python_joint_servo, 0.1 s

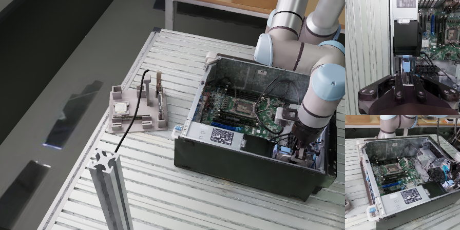R joints 87 -73 94 -113 -90 -93, 603 101 164, 0 0 -100, -100 0 0, 25. Camera 1239 -78 998, -62 -19 -76, -30 95 1
arm.servo_j([1.515, -1.267, 1.643, -1.964, -1.576, -1.622])
arm.gripper.move(0.025)

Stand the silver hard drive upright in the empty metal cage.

arm.servo_j([1.514, -1.261, 1.650, -1.971, -1.576, -1.622])
arm.gripper.move(0.000)
